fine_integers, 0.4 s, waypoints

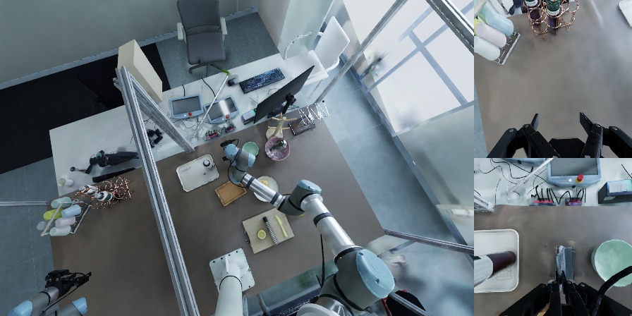R 775 -303 120, 10 0 -99, 1 -100 0, 9. L 404 785 252, 13 -5 -99, -31 -95 1, 88. Camera 469 -233 1409, 22 -8 -97, -37 -93 0
77510,-30260,11952,31372,144,1614,906,40378,78491,25229,30656,-4855,2115,8814

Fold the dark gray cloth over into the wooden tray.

73957,-28533,18330,30745,-5297,1582,0,40378,78492,25230,30657,-4855,2115,8816
